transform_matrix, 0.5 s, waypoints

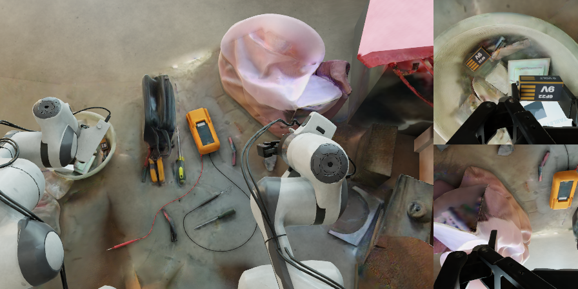R 352 -322 398, 51 -2 -86, 1 100 -2, 87. L 551 283 139, 6 7 -100, -82 57 -1, 48. Camera -10 -74 1315, 39 -8 -92, -20 -98 0
right matrix: -0.862 0.008 0.508 0.352 -0.002 1.000 -0.019 -0.322 -0.508 -0.017 -0.861 0.398; gripper: 0.087
left matrix: -0.569 -0.820 0.058 0.551 -0.817 0.572 0.072 0.283 -0.093 -0.006 -0.996 0.139; gripper: 0.048

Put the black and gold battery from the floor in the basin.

left matrix: -0.583 -0.808 0.082 0.621 -0.802 0.589 0.101 0.282 -0.130 -0.007 -0.991 0.089; gripper: 0.033
